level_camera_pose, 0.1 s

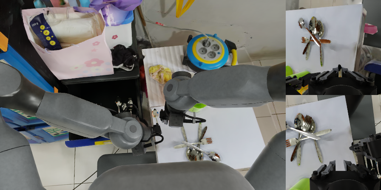R 109 891 219, 2 100 -5, -100 2 6, 24. L 69 910 185, 44 88 15, -86 47 -20, 10. Camera 976, 0 93 36, 100 0 0
R527723305502600495400502506024 L517728296544588515414547480010

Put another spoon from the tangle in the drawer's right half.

R530723302501600495401502512024 L516728296545588515414547480000
